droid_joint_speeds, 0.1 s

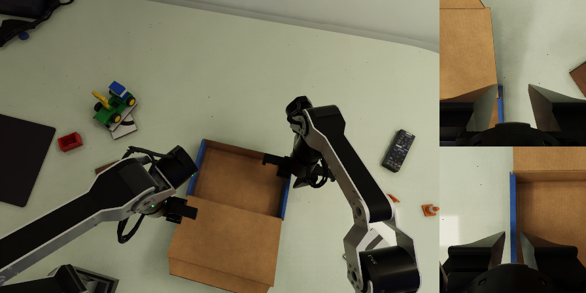R joints 22 132 108 -79 -6 23, 352 -128 75, -25 -1 -97, 2 100 -1, 20. L joints -35 88 65 -67 0 -34, 210 146 137, 0 0 -100, 1 100 0, 39. Camera 155 0 771, 34 9 -94, 24 -97 -1

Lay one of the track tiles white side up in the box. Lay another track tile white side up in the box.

[-0.04, -0.08, -0.14, 0.07, 0.02, 0.01, 0.74, 0.00, 0.00, 0.00, 0.00, 0.00, 0.00, 0.53]
